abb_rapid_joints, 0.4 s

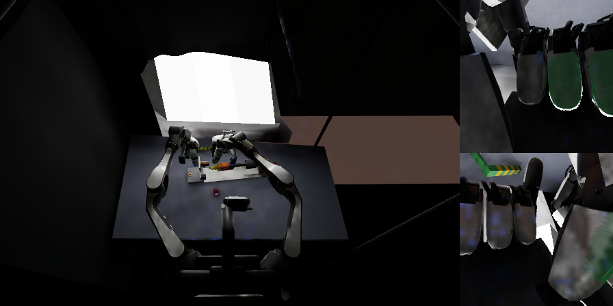R joints -2 -110 115 -1 -43 -28, 520 96 152, -45 67 -60, -87 -15 48, 45, tips 28 109 71, 31 39 76, 19 75 5, 35 73 -7, 50 72 -24. L joints 1 -87 123 -7 69 50, 492 188 141, -49 -69 -54, 66 12 -74, 18, tips 39 -99 65, 37 -55 68, 19 -76 8, 34 -74 -5, 46 -74 -24. Camera -182 24 1294, 54 -1 -84, 0 -100 1
T_ROB_R: MoveAbsJ [-2.1,-110.2,115.3,-0.7,-42.9,-28.0], vmax, fine, tool0;
T_ROB_R: g_MoveTo 44.6;
T_ROB_R: Set_thumb [28.4,109.3,71.4];
T_ROB_R: Set_index [31.4,39.3,76.1];
T_ROB_R: Set_middle [19.2,75.3,4.9];
T_ROB_R: Set_ring [35.2,73.0,-7.3];
T_ROB_R: Set_little [49.7,72.1,-24.0];
T_ROB_L: MoveAbsJ [1.4,-87.3,123.5,-7.5,69.5,50.2], vmax, fine, tool0;
T_ROB_L: g_MoveTo 17.6;
T_ROB_L: Set_thumb [38.5,-99.3,65.2];
T_ROB_L: Set_index [37.5,-55.4,67.6];
T_ROB_L: Set_middle [19.1,-75.9,8.0];
T_ROB_L: Set_ring [34.1,-73.5,-5.4];
T_ROB_L: Set_little [45.9,-73.8,-24.0];

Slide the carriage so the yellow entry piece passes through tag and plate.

T_ROB_R: MoveAbsJ [-3.4,-110.4,121.5,1.8,-47.8,-38.6], vmax, fine, tool0;
T_ROB_R: g_MoveTo 65.9;
T_ROB_R: Set_thumb [27.6,115.2,71.8];
T_ROB_R: Set_index [30.9,33.6,77.2];
T_ROB_R: Set_ring [35.3,73.0,-7.2];
T_ROB_L: g_MoveTo 0.0;
T_ROB_L: Set_thumb [38.6,-99.8,65.2];
T_ROB_L: Set_index [37.5,-55.3,67.6];
T_ROB_L: Set_little [45.8,-73.7,-24.1];
